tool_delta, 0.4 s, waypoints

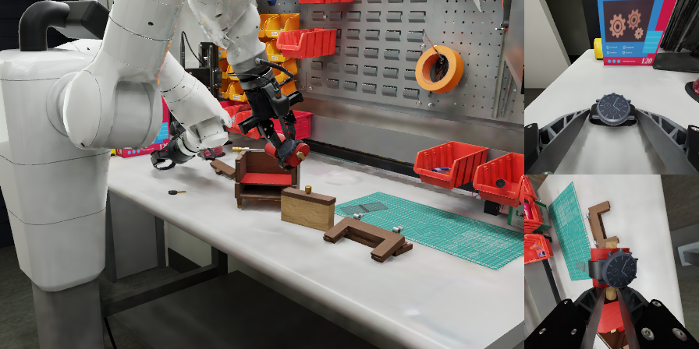R 49 278 1163, 38 91 18, -82 42 -38, 16. L -301 449 1683, -56 51 65, 76 1 64, 70. Camera 471, 0 28 96, 100 0 0

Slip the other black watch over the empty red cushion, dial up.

R500500500500500500484 L506500496500500500459
